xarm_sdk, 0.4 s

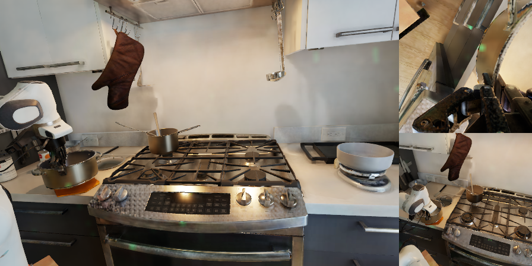R 257 335 117, 10 17 -98, 55 81 20, 10. Camera 4 -569 429, 75 61 -26, 62 -78 -8
arm.set_servo_cartesian([256.5, 334.6, 116.8, 168.3, -0.7, 145.9])
arm.set_gripper_position(95)

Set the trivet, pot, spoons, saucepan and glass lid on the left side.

arm.set_servo_cartesian([260.9, 332.5, 73.1, 167.9, 0.4, 145.7])
arm.set_gripper_position(0)
